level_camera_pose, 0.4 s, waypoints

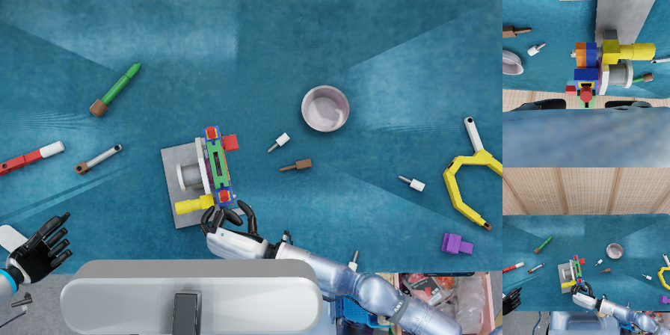R -48 936 78, -14 71 69, -98 0 -20, 43, tips -18 90 122, -34 121 144, -35 76 91, -47 74 74, -61 70 60. L -378 990 60, 43 -19 88, -1 98 22, 45, tips 11 91 125, 30 123 148, 31 83 91, 43 84 73, 56 79 58. Camera 1152, 0 99 16, 100 0 0
R488734270486571569402500480043t500500500i500500500m500500500r500500500l500500500 L405747265543481588499598522045t500500500i500500500m500500500r500500500l500500500

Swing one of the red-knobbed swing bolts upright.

R486739274485571568402500479040 L405747265544481588499598522051i500499500
